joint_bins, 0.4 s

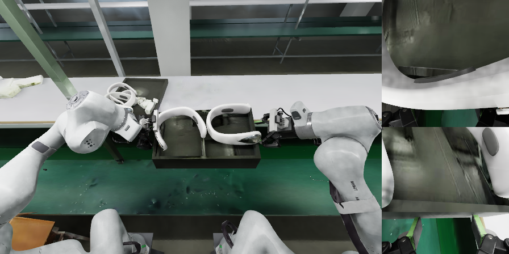R joints -121 80 137 -126 -26 102 -66, 387 -340 555, 43 60 -68, 89 -14 44, 79. L joints 115 54 -151 -129 17 109 48, 377 107 533, 29 -42 -86, -96 -9 -28, 79. Camera -46 -66 1078, 66 2 -75, 1 -100 -2

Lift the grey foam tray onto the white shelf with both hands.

130 123 127 133 132 123 125 228 128 128 128 130 129 124 128 230
